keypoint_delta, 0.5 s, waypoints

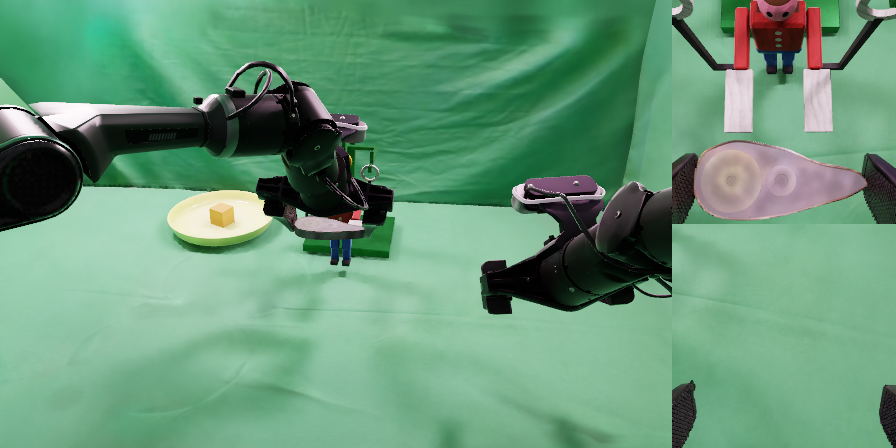R 219 382 559, -8 72 69, 99 0 12, 99. L -8 371 698, 8 85 51, 98 1 -18, 92. Camera 511, 0 47 88, 100 0 0

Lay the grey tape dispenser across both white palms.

R500500500495500499504500501 L502499516494500502504499499
